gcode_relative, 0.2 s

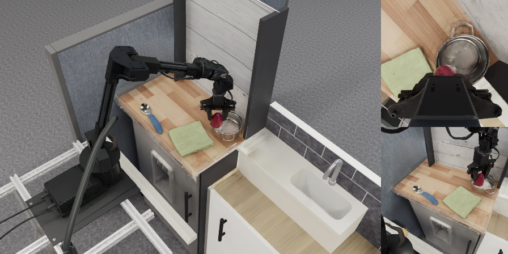R 345 -74 74, -1 0 -100, 76 -65 -1, 34. Camera -241 -662 929, 43 52 -74, 77 -64 0

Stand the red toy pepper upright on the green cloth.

G91 G1 X-27.7 Y8.5 Z-0.4 A0.0 B0.1 C0.2 S27.4
